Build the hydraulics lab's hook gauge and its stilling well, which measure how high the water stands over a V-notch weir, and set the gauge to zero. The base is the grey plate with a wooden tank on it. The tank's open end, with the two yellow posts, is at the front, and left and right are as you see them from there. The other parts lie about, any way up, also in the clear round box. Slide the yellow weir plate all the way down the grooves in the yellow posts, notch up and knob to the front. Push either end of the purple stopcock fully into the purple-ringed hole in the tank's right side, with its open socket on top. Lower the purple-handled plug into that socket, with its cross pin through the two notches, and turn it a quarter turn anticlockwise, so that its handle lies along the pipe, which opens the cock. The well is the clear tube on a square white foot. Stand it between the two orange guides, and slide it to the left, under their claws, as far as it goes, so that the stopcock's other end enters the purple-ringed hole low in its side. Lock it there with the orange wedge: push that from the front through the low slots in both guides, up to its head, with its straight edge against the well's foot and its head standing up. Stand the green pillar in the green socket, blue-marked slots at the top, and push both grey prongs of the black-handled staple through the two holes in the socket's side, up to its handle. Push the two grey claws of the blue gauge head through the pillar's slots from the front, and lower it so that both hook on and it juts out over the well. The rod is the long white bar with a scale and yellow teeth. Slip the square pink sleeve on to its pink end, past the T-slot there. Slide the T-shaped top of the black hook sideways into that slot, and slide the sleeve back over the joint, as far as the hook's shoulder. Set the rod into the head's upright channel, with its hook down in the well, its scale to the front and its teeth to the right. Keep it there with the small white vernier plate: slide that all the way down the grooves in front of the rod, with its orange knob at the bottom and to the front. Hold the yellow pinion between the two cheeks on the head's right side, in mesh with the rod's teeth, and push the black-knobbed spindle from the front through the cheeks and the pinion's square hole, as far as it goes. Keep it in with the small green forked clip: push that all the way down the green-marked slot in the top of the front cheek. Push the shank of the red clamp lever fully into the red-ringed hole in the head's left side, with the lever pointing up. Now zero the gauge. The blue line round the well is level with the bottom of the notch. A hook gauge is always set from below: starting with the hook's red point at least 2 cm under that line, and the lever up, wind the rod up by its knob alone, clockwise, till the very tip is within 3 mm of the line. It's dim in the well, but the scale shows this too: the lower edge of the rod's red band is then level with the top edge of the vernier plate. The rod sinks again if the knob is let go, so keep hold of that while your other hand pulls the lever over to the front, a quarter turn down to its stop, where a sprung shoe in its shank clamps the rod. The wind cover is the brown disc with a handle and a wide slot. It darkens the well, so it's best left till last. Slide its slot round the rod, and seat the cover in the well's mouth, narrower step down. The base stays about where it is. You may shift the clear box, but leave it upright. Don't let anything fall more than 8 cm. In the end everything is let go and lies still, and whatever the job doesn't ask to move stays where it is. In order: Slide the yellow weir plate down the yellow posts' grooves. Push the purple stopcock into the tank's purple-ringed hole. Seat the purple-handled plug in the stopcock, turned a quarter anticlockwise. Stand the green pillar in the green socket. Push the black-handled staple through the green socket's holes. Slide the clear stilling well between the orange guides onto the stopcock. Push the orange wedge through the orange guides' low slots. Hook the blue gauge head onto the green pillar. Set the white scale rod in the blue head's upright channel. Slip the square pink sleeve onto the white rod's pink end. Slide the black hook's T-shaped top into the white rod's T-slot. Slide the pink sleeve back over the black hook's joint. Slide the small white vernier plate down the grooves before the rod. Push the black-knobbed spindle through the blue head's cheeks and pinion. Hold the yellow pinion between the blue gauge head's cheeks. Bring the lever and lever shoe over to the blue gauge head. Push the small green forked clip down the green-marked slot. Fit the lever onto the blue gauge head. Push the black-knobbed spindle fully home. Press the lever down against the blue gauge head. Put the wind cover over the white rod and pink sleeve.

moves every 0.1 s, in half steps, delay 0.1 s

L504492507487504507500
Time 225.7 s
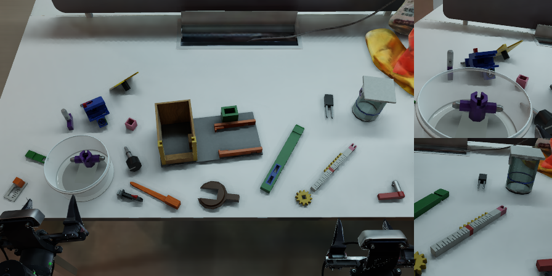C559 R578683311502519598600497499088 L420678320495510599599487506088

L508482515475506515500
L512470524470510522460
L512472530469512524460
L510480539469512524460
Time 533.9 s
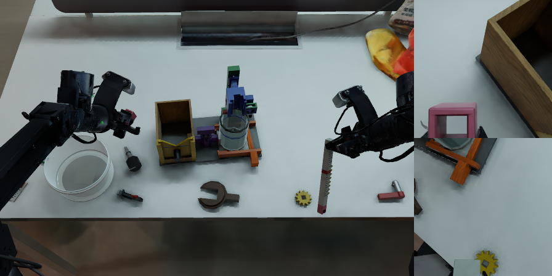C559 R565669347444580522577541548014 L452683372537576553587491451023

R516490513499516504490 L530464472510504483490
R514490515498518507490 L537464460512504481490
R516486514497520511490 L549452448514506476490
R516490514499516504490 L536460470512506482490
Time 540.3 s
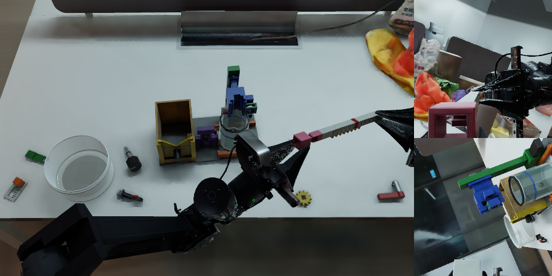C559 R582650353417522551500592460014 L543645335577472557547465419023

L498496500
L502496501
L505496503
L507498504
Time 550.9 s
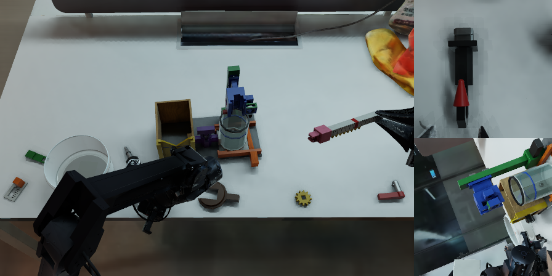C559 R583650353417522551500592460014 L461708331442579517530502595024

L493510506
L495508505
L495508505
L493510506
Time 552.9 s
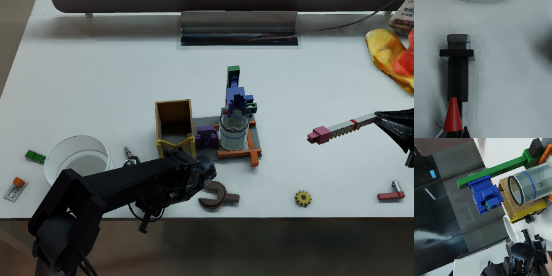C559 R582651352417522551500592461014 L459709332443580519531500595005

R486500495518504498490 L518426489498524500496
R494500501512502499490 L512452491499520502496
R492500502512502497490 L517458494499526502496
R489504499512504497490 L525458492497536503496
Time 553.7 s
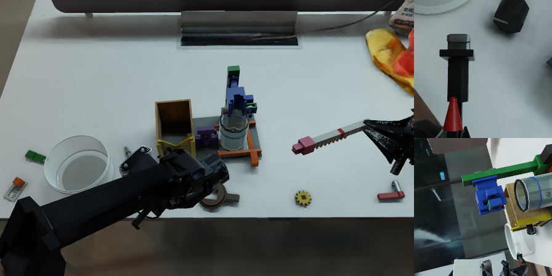C559 R576652349420515558501597476014 L468690328455582536564501577005

R490502501521510495490 L537464493500546502496
R490502502523510492490 L539466492500546502496
R488502501523512492490 L540468494500546500496
R483504498523514492490 L538470495500546500496
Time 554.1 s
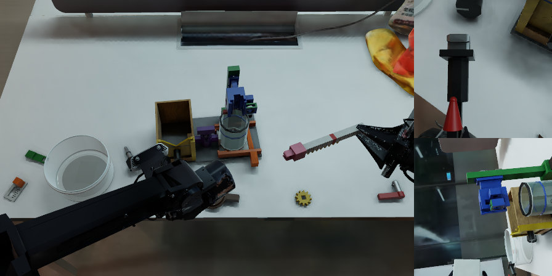C559 R573654347421509561502599487014 L475683326467582546583502556005

R490500502517512496490 L539472492500546500496
R502496510512510497490 L543474489500546498496
R509494512505508497490 L545474491500548498496
R509500512503508497490 L545474491500548498496
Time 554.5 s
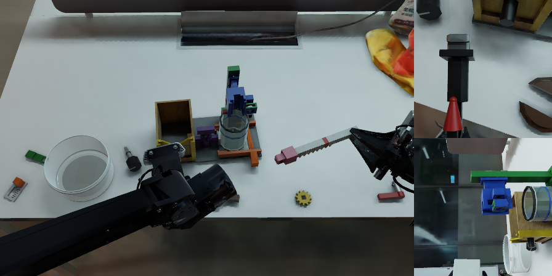C559 R570654346423506563503600495014 L481678324481582553595502530005

R509500510501508498490 L545474491500546498496
R509498510503508497490 L545474491498546499496
R506500509 L545474491497546497496
R503500505 L548472492499548496496
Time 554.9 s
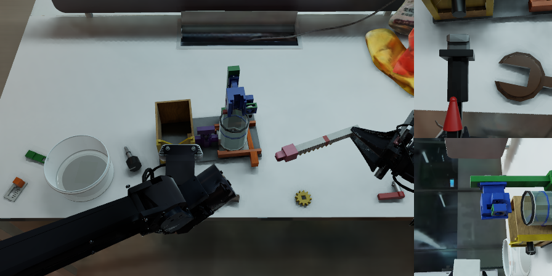C559 R571654346424506565504600495014 L487674322497584555600502503005

L551470491500548494496
L553470491500548494496
L553470491500548494496
L553468491501548496496
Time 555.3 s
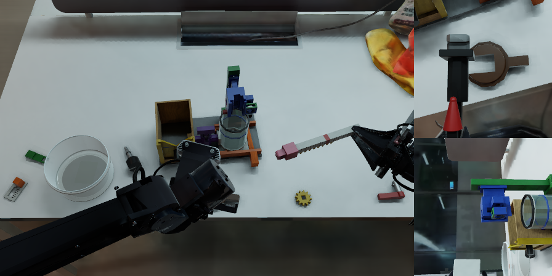C559 R571654347425506566504600496014 L494669320513585552597501474005

L553468491501548496496
L553468491500548494496
L555472488499548494496
L557472490499548494496
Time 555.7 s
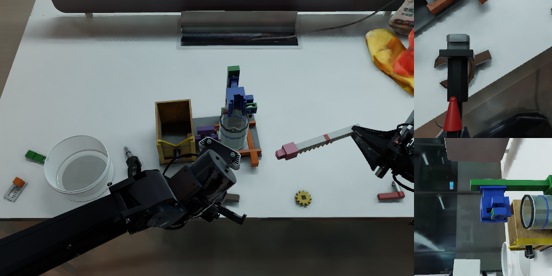C559 R571654347425506566505600496014 L502664318529585545585499447005

L557472490499546496496
L557474488499546496496
L561474487499548496496
L563474486499548496496
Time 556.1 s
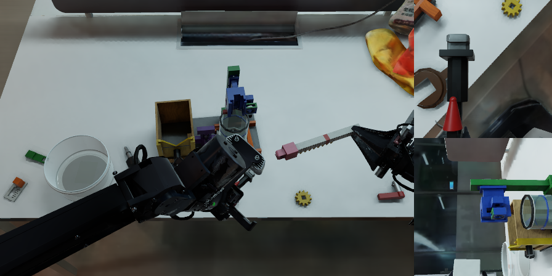C559 R571654347425506566505600496014 L511659316541585534567497426005

L566474492499548496496
L563478494497544497496
L548486496497532497496
L527498510497522497496
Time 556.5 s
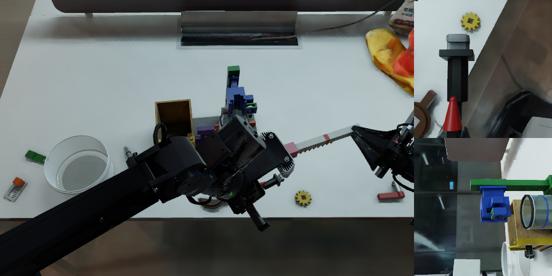C559 R571654347425506566505600496014 L521655315549585521545496411005

L516502521499516496496
L513502528499514496496
L514502521499514496496
L512500507499510496496
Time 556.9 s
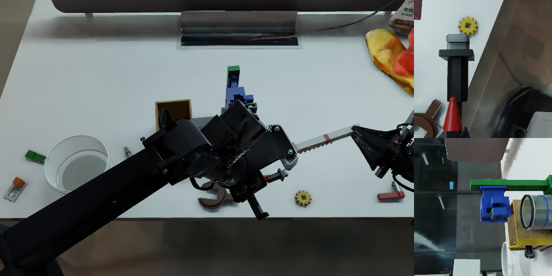C559 R571654347425506566505600496014 L522655320550585517538496408005

L510498506499506494496
L508496508499504494496
L509496512499504494496
L508496515
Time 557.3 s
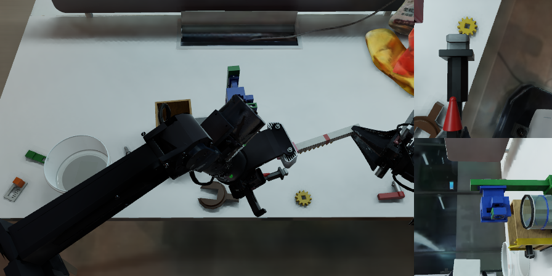C559 R571654347425506566505600496014 L522656321550585515535496407005

L507498513
L508498506
L511496501
L512496499
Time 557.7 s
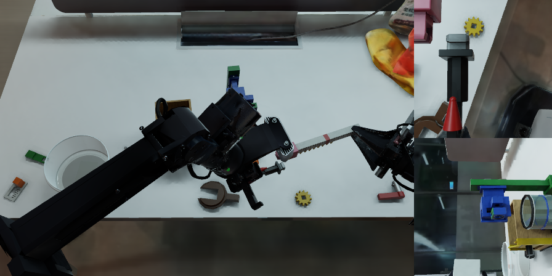C559 R571654347425506566505600496014 L521656324550585515536496407005

L514496498
L514498498
L514498498
L510496499
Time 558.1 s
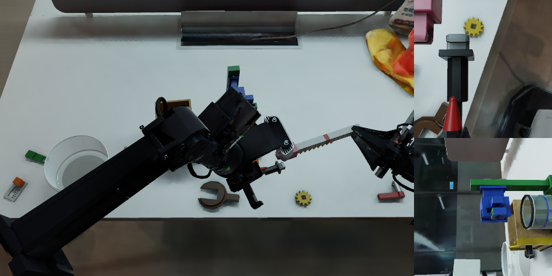C559 R571654347425506566505600496014 L521656324551585515535495406005

L508496500
L504496501
hold
hold
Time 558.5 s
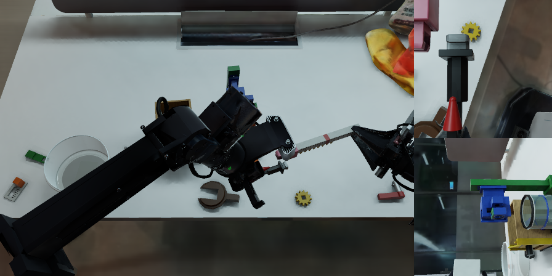C559 R571654347425506566505600496014 L523655324552584514534494406005

hold
L499500504
L498500507
L496502509
L496502507499502502496
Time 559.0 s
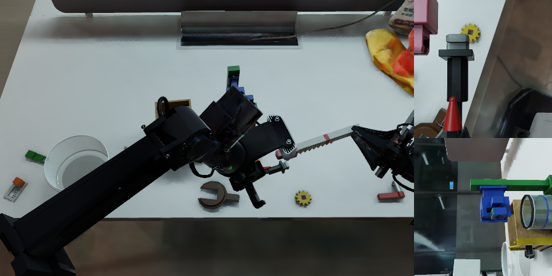C559 R571654347425506566505600496014 L523655324553584514534494406005

L496500509
L493502506
L491504506
L492504508
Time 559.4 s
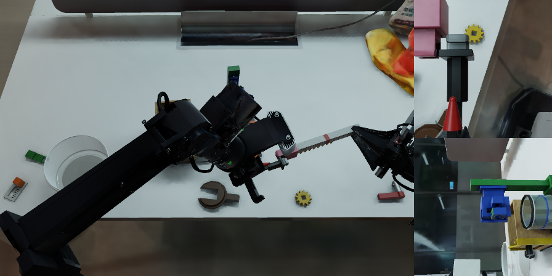C559 R571654347425506566505600496014 L523655326552584514533495406005

L492502510
L492502508
L490502511
L491504513
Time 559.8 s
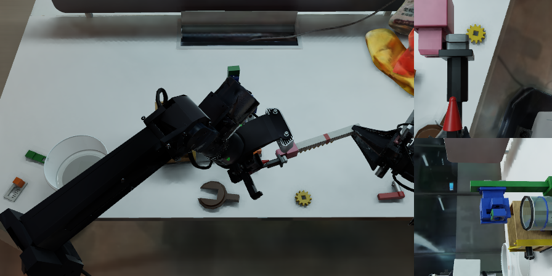C559 R571654347425506566505600496014 L522655327553584513532494406005

L489504515
R497498497 L487504516
R497498497 L487504514503496503496
R497498497 L489504513503494505496
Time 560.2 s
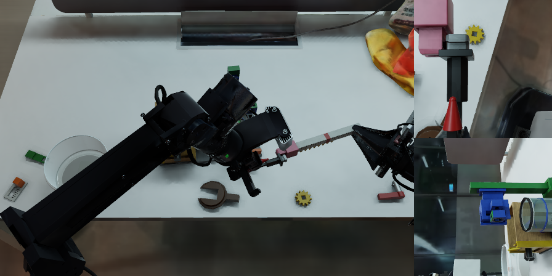C559 R571654347426506567505600496014 L522655328554584511531492405005

R497500497 L489502513503494505496
R497500497 L489502513503494505496
R497500497 L489502513503494503496
R497500497 L492502510
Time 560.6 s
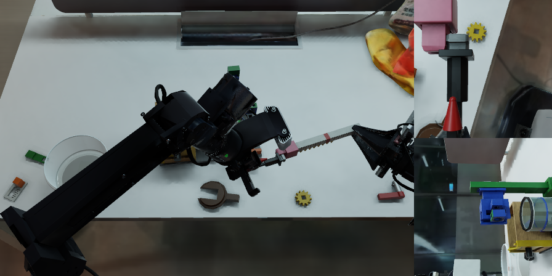C559 R571654347426506566505600496014 L522656329552584512532493405005

L496500509
L501498498
R503500503 L504498493
R503500503 L504498493
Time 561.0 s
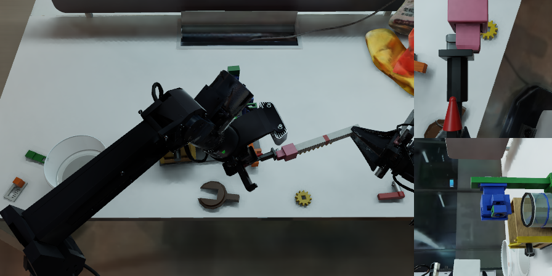C559 R571654347424506565505600497014 L520656331551585514535495406005

R503500503 L504498493
L504498493
L502498493
L501498496
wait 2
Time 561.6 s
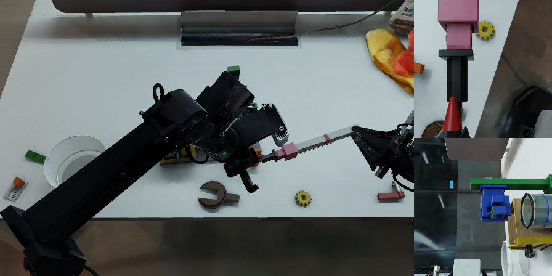C559 R571654347425506566504600496014 L520656330551585514534494406005

hold
hold
hold
L499500502500500502518
L499500502500500502518
